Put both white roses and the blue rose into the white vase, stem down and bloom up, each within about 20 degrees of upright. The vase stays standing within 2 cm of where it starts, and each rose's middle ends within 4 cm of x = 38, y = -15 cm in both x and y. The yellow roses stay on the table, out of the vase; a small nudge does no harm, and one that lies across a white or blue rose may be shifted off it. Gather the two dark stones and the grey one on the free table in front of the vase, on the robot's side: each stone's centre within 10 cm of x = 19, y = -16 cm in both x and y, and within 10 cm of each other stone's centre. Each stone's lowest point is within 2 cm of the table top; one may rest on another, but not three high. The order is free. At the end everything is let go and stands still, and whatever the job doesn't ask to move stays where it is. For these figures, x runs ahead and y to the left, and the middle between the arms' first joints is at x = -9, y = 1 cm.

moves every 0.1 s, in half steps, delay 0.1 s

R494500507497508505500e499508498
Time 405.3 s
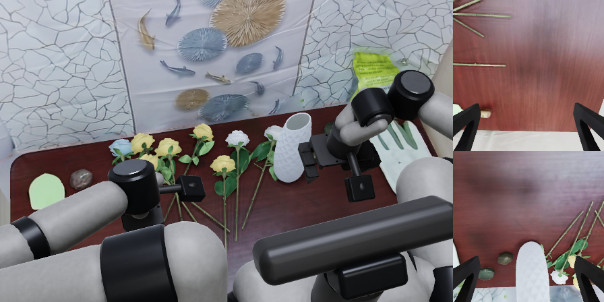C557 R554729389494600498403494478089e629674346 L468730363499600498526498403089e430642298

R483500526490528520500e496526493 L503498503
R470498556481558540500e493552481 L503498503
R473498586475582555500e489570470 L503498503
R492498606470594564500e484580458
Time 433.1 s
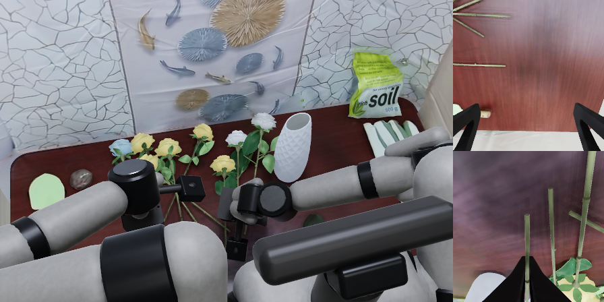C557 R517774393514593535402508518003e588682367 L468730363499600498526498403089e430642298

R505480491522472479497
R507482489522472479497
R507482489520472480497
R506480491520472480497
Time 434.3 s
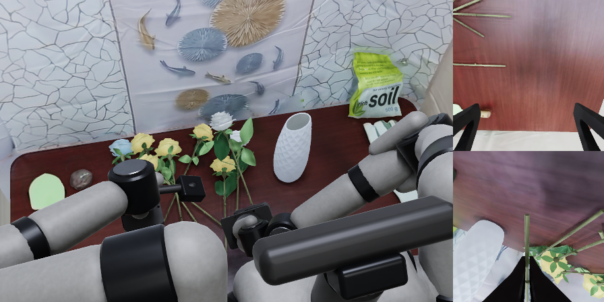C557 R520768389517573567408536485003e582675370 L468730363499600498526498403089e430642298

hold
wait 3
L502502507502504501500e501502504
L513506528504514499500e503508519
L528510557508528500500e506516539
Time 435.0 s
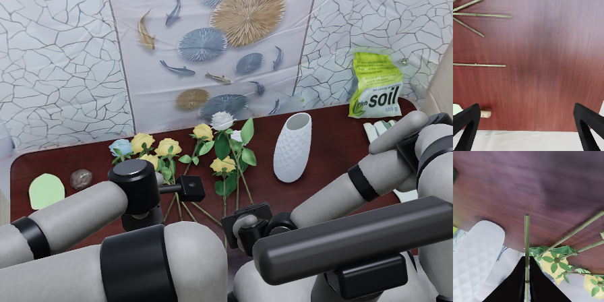C557 R520768389518573566408536485003e582675371 L468730364499600499524499403089e430642299

L546512581512542503500e512524561
L564514594513554506500e520526578
L578514602514562510500e531524591
L588512605514570516500e544520599
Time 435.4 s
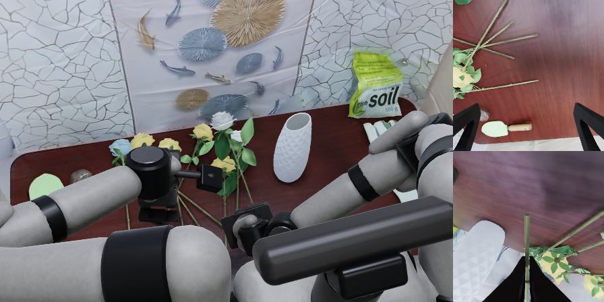C557 R520768389518573566408536485003e582675371 L476733380497600507494507400089e433646311

L597508603512576524500e555514602
L597504595513576530500e566508601
L594500583511574534500e572500592
L586498573509570538500e575494582
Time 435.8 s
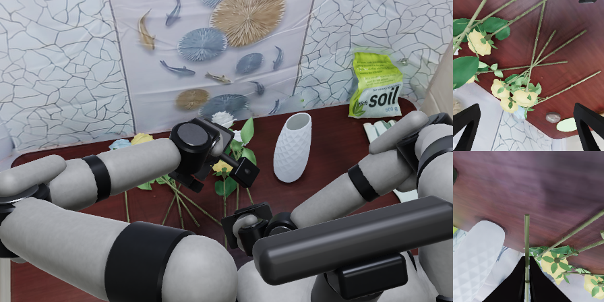C557 R520768389518573566408536485003e582675371 L492736400486597520445509417089e443649330

L572494565508562539500e574492570
L560492554509550536500e568490556
L543492539507538529500e554490539
L525494521505524520500e534494522
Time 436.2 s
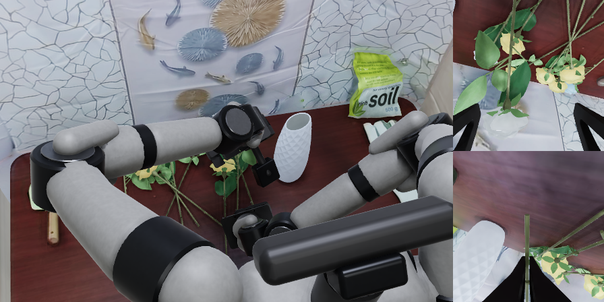C557 R520768389518573566408536485003e582675371 L505735412474591533416496445089e456648342

L509496511502510509500e514496508
hold
L494502500
L496500499
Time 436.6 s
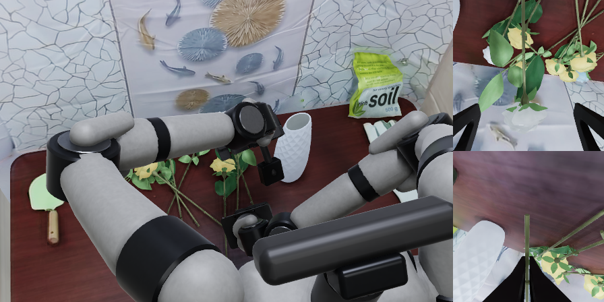C557 R520768389518573566408536485003e582675371 L508734414471588537413492452089e459647345

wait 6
L495514503500500500492
L494528509498500499492
L492540514498500499485
L503540513499504498485
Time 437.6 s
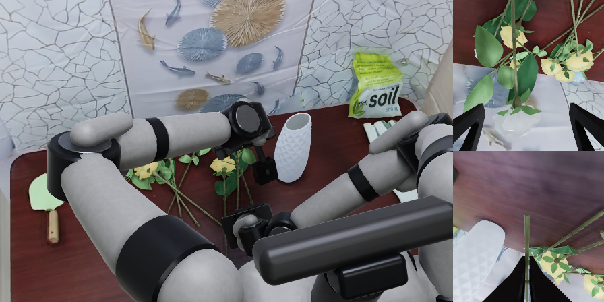C557 R520768389518573566408536485003e582675371 L505737415469588535414490451079e460648345

L508532510499504498485
L507518506501502498485
L506516508501502498485
L506516508501502498485
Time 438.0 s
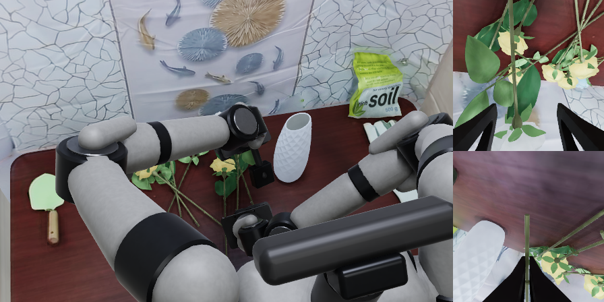C557 R520768389518573566408536485003e582675371 L504742417469589534413489451053e461652346

L504516507501502498485
L506512508501504498488
L506512508501504498494
L506512508
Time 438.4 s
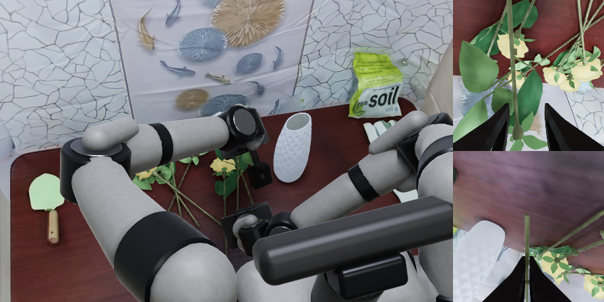C557 R520768389518573566408536485003e582675371 L504745417470589534413488452033e462653347

L506510508
L507510506
L507506506501502498492
L509502505501502498492
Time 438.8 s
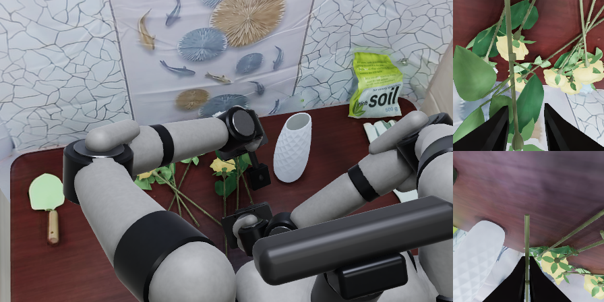C557 R520768389518573566408536485003e582675371 L503747418470589533413488453031e463655347

L509500505502500499485
L507498504503500497486
L506498502501500496488
L506500502501500498492
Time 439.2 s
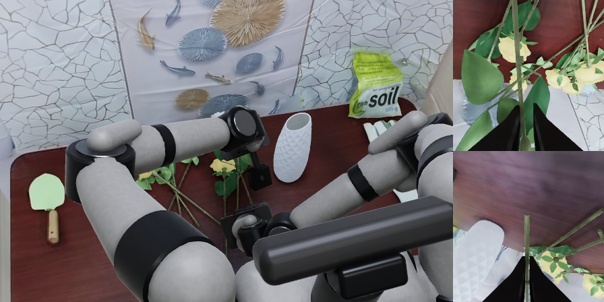C557 R520768389517573566408536485003e582675371 L504748418470589534412488454009e463655347

L501500502500500500494
hold
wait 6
R501500498500500500522
R501498498500500500522
